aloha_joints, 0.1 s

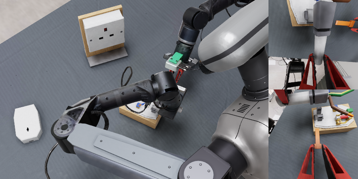R joints 22 141 -63 5 -52 -35, 327 -55 102, -23 61 -76, 96 28 -6, 15. L joints -27 157 -37 22 81 -138, 236 27 136, -2 -32 -95, 33 -90 30, 19. Camera -28 461 1132, 36 -33 -87, -68 -73 0
[-0.471, 2.740, -0.654, 0.386, 1.411, -2.406, 0.20, 0.382, 2.461, -1.102, 0.087, -0.913, -0.606, 0.15]

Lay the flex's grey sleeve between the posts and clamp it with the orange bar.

[-0.471, 2.740, -0.654, 0.386, 1.411, -2.406, 0.00, 0.342, 2.497, -1.190, 0.180, -0.853, -0.797, 0.00]
